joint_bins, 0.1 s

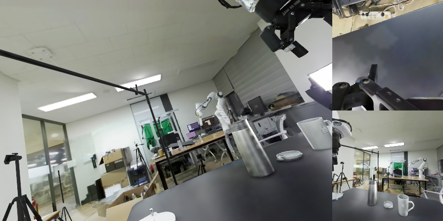R joints -1 -46 19 -161 -4 113 26, 290 26 346, 1 -30 -95, 23 93 -29, 89. Camera 21 411 263, 98 -3 21, 5 -94 -34

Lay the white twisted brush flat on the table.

124 139 131 136 128 131 134 255
